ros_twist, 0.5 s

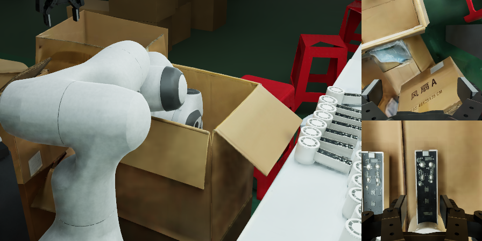R 617 42 -243, 2 0 -100, -27 96 0, 39. L 325 302 318, -1 1 -100, -100 0 1, 85. Camera -314 -893 688, 60 64 -48, 73 -69 0

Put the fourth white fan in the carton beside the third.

right_twist: {linear: {x: -0.006, y: -0.015, z: 0.092}, angular: {x: 0.00, y: 0.00, z: 0.04}}
right_gripper: {position: 0.039}
left_twist: {linear: {x: 0.000, y: 0.000, z: 0.000}, angular: {x: 0.00, y: 0.00, z: 0.00}}
left_gripper: {position: 0.085}
